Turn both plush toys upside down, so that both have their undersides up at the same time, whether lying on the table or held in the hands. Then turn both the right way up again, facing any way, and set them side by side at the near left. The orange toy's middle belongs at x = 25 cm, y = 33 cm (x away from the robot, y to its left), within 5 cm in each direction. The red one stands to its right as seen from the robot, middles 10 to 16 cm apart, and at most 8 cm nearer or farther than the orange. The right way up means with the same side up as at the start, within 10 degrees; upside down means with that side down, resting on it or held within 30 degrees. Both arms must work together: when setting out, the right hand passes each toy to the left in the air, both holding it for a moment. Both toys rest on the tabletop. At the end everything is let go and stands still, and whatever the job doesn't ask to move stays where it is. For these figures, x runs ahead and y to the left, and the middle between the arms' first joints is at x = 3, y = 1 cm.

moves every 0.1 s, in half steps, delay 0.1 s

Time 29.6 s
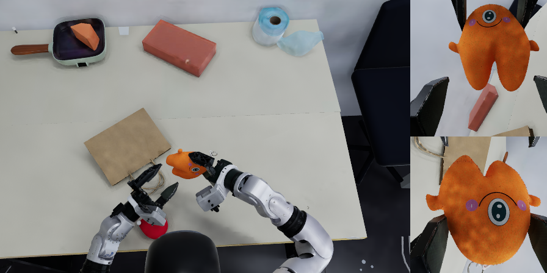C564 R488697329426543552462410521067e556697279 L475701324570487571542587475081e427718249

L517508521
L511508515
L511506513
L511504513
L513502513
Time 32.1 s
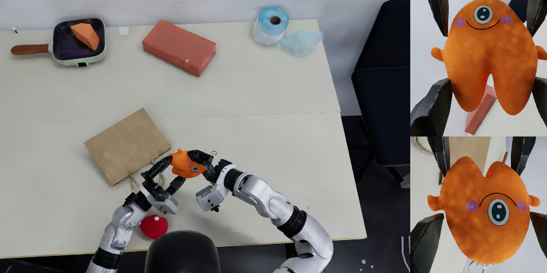C564 R488698328426543552462410521080e557697278 L480702329569489572542587474070e431719255

R536480468494500502500 L484506493492498497490
R535476462490500503500 L469512486486496495490
R517488463480498503500 L445518476476492492490
R500500470474500502500 L432520473471488490490
R495508482476500502500 L445512478477490490490
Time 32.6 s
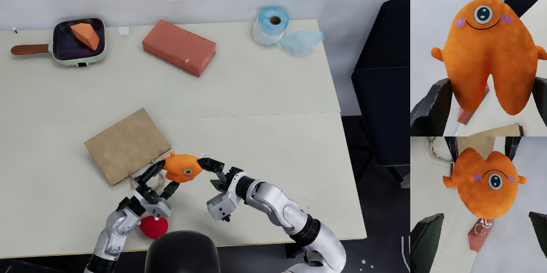C564 R493695321426548546462412530080e561695275 L472706326566496575545582465070e428718249

R489516485474500502500 L445512478477490490490
R481524485468500502500 L438516476475488490490
R481524487472500500500 L440520476474488492490
R481528485468502500500 L440516474475488490490
R479532483466502500500 L434520471473488490490
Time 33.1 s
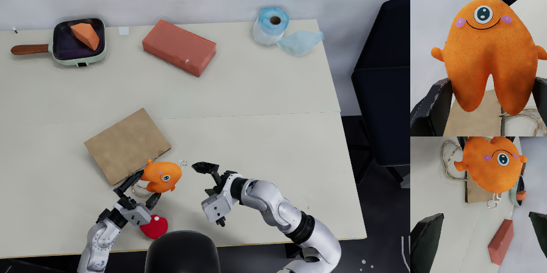C564 R490699318425555536463420547080e558695278 L460710321559506580553571455070e424715239

R481526485470502500500 L438520474473490490490
R481530485468500498500 L438518476475488490490
R477530484466500498500 L432520473471488490490
R479528487470502500500 L438520474474488492490
R481532487468502498500 L434520473473488490490
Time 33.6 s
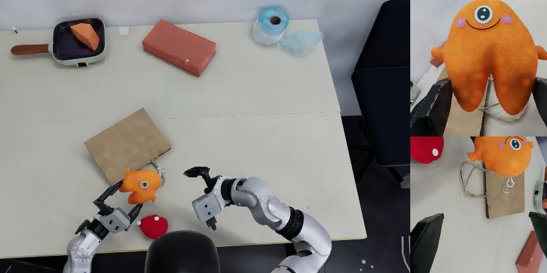C564 R484704314424562521463433564080e554697281 L447715315554520582562557446070e421711231

R477532484466502498500 L428526471469486490490
R479528487470502498500 L434522473472486492490
R479532485470502498500 L432522473472486492490
R477534482468502496500 L426524471471486490490
R477528484470502496500 L430522473472486492490
